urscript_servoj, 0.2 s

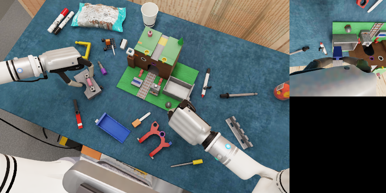R joints 61 -86 -36 -87 -94 90 -63, 315 -110 149, 62 9 -78, -3 100 9, 20, tips -4 75 124, -2 120 131, -9 86 77, -27 86 72, -46 90 69. L joints -33 -58 12 -95 105 68 -29, 279 229 175, -21 -63 -75, 91 -41 9, 35, tips -2 67 135, 0 125 142, 10 86 85, 28 87 81, 46 93 78. Camera 132 -46 767, 28 11 -95, 39 -92 0
servoj([1.0641, -1.4930, -0.6285, -1.5201, -1.6444, 1.5671, -1.1007]) # right
rq_move(200) # right
set_thumb([-0.004, 0.075, 0.124]) # right
set_index([-0.002, 0.120, 0.131]) # right
set_middle([-0.009, 0.086, 0.077]) # right
set_ring([-0.027, 0.086, 0.072]) # right
set_little([-0.046, 0.090, 0.069]) # right
servoj([-0.5806, -1.0132, 0.2180, -1.6607, 1.8299, 1.1937, -0.5054]) # left
rq_move(161) # left
set_thumb([-0.002, 0.067, 0.135]) # left
set_index([0.000, 0.125, 0.142]) # left
set_middle([0.010, 0.086, 0.085]) # left
set_ring([0.028, 0.087, 0.081]) # left
set_little([0.046, 0.093, 0.078]) # left

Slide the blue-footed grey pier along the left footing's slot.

servoj([1.0813, -1.5491, -0.5864, -1.4749, -1.8032, 1.5784, -1.2322]) # right
rq_move(255) # right
servoj([-0.7089, -1.1284, 0.2344, -1.5330, 1.8725, 1.1569, -0.8127]) # left
rq_move(165) # left
